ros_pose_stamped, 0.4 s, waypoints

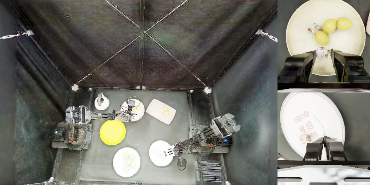R -104 -204 17, -16 36 -92, 35 -85 -40, 0. L 177 77 64, 46 -7 -89, -16 -99 -1, 28. Camera -233 1 1252, 45 1 -89, 3 -100 0
right_pose: {position: {x: -0.1041, y: -0.2041, z: 0.0168}, orientation: {x: -0.960, y: -0.193, z: 0.042, w: 0.198}}
right_gripper: {position: 0.0000}
left_pose: {position: {x: 0.1775, y: 0.0773, z: 0.0636}, orientation: {x: 0.968, y: -0.081, z: 0.238, w: 0.016}}
left_gripper: {position: 0.0278}

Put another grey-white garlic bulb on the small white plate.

right_pose: {position: {x: -0.1020, y: -0.2119, z: 0.0109}, orientation: {x: -0.964, y: -0.189, z: 0.040, w: 0.184}}
left_pose: {position: {x: 0.1472, y: 0.0503, z: 0.0682}, orientation: {x: 0.960, y: -0.138, z: 0.242, w: 0.033}}
left_gripper: {position: 0.0000}
